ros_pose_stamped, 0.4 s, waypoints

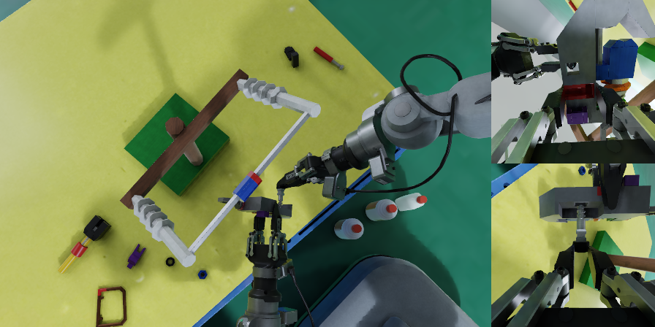R 489 -45 152, 29 67 -68, 57 45 69, 19. L 474 17 168, 71 -71 0, 49 50 -71, 34. Camera 463 91 957, 14 -13 -98, -67 -74 0
right_pose: {position: {x: 0.4889, y: -0.0453, z: 0.1523}, orientation: {x: 0.338, y: 0.852, z: 0.399, w: 0.010}}
right_gripper: {position: 0.0192}
left_pose: {position: {x: 0.4742, y: 0.0168, z: 0.1679}, orientation: {x: -0.003, y: 0.709, z: -0.500, w: 0.498}}
left_gripper: {position: 0.0341}

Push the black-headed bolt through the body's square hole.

right_pose: {position: {x: 0.4831, y: -0.0391, z: 0.1531}, orientation: {x: 0.337, y: 0.853, z: 0.399, w: 0.009}}
right_gripper: {position: 0.0000}
left_pose: {position: {x: 0.4741, y: 0.0167, z: 0.1680}, orientation: {x: -0.003, y: 0.708, z: -0.500, w: 0.498}}
left_gripper: {position: 0.0003}
